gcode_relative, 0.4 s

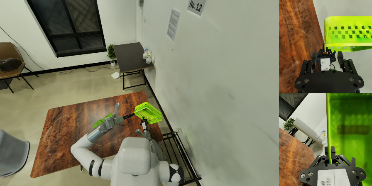R 476 -30 182, 90 29 32, -1 -73 69, 5. L 432 76 297, 64 -53 -55, -2 -73 68, 46. Camera -108 -13 1226, 66 3 -75, 7 -100 2

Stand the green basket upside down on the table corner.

T1 G91 G1 X0.0 Y0.0 Z0.0 A0.0 B0.0 C0.0 S0.0
T2 G91 G1 X30.3 Y-28.5 Z-32.1 A0.0 B0.0 C0.0 S46.5
